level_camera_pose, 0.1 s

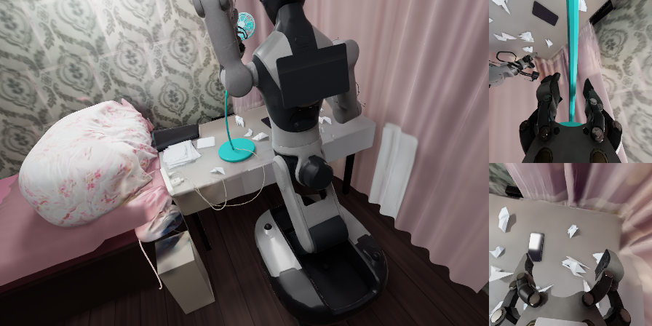R 216 682 1595, -37 59 72, 88 -2 47, 121. L -95 386 1406, 7 83 56, -89 -20 42, 41. Camera 915, -9 62 78, 99 14 0
R554670649463559572588498547121 L476597602507583556411480542041

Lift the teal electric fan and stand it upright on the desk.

L476598601507584554411480542041
